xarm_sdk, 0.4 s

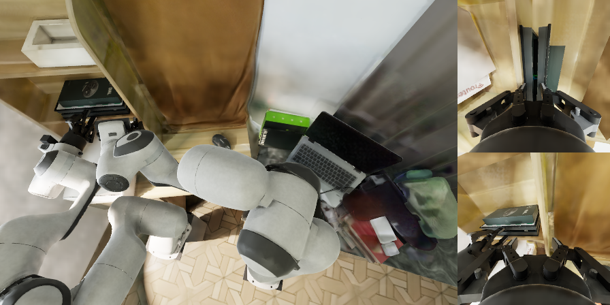R 286 433 393, 72 51 -47, 49 -85 -19, 78. L 295 607 341, 98 15 -16, 16 5 99, 33. Camera -3 -39 1055, 37 9 -92, 25 -97 1
right.set_servo_cartesian([285.7, 433.4, 393.4, -158.2, -59.7, 10.6])
right.set_gripper_position(779)
left.set_servo_cartesian([295.3, 607.4, 340.8, 99.4, 1.5, 98.8])
left.set_gripper_position(332)

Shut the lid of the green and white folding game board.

left.set_servo_cartesian([294.3, 598.3, 336.3, 91.4, 0.3, 97.6])
left.set_gripper_position(169)
